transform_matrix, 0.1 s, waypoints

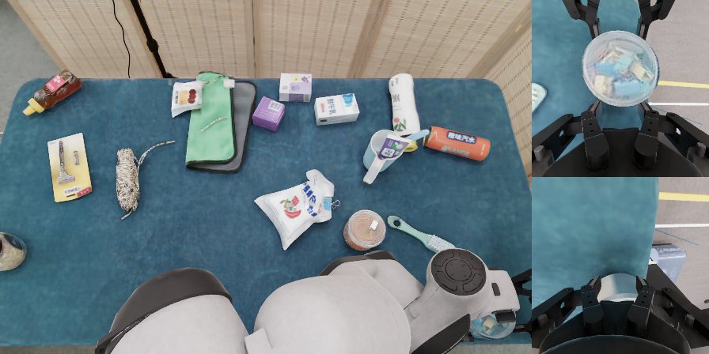R 229 -555 40, -16 34 -93, -98 1 17, 55. L 231 -439 37, -16 -41 -90, -98 2 17, 55. Camera 233 -33 834, 37 0 -93, -1 -100 0
right matrix: -0.072 -0.985 -0.158 0.229 -0.940 0.015 0.340 -0.555 -0.332 0.173 -0.927 0.040; gripper: 0.055
left matrix: 0.056 -0.985 -0.164 0.231 -0.911 0.017 -0.412 -0.439 0.409 0.173 -0.896 0.037; gripper: 0.055

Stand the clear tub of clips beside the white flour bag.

right matrix: -0.077 -0.985 -0.156 0.229 -0.938 0.018 0.347 -0.549 -0.339 0.173 -0.925 0.074
left matrix: 0.058 -0.986 -0.158 0.230 -0.909 0.014 -0.417 -0.442 0.413 0.167 -0.895 0.072
